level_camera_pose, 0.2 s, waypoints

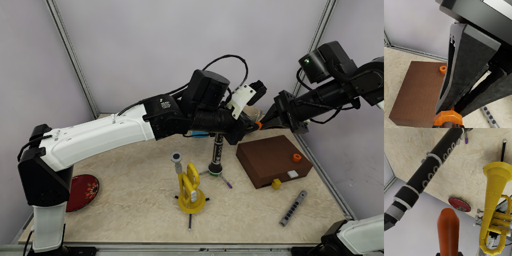R 194 313 389, -62 73 29, 13 46 -88, 10. L 159 306 380, 87 38 33, 35 0 -94, 9. Camera 659, 0 64 77, 100 0 0
R548578347438573529513546412010 L540577345587538533535500406009

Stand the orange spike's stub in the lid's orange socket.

R549578348438573530513547412003 L540577345587538532535500406003
